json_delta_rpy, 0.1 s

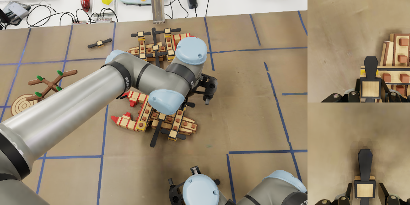R 193 -140 21, 6 -18 -98, 95 30 0, 42. L 493 -88 91, 0 0 -100, -94 34 0, 31. Camera 181 -18 786, 41 5 -91, -2 -100 -7

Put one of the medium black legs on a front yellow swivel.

{"right": {"position": {"x": -0.4, "y": 0.0, "z": -0.1}}, "left": {"position": {"x": 0.1, "y": 0.2, "z": -0.8}, "grip": 0.00}}
